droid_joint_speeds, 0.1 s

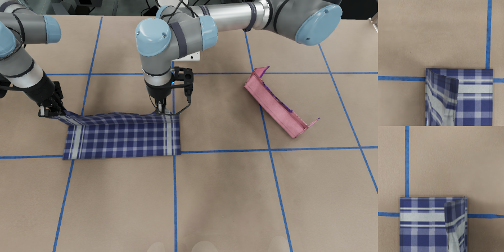R joints 52 -75 110 -93 121 138, 497 -385 177, 4 -1 -100, -100 2 -4, 11. L joints -34 -154 -78 -81 -111 -156, 497 -47 177, 4 0 -100, 100 -1 4, 12. Camera 851 -5 809, -41 7 -91, 5 100 5

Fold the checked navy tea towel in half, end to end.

[0.03, 0.21, -0.56, 0.31, 0.03, -0.03, 1.00, -0.08, -0.16, 0.64, -0.44, -0.05, 0.06, 1.00]
